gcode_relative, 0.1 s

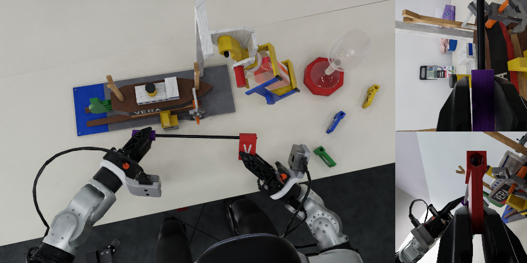R 216 -69 140, 72 63 29, 48 -16 -86, 7. L 289 108 150, 65 -70 -29, -36 4 -93, 15. Camera 142 39 844, 19 -4 -98, -19 -98 0

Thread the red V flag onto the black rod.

T1 G91 G1 X0.6 Y3.0 Z-0.2 A0.0 B0.0 C0.0 S0.0
T2 G91 G1 X0.0 Y0.0 Z0.0 A0.0 B0.0 C0.0 S0.0
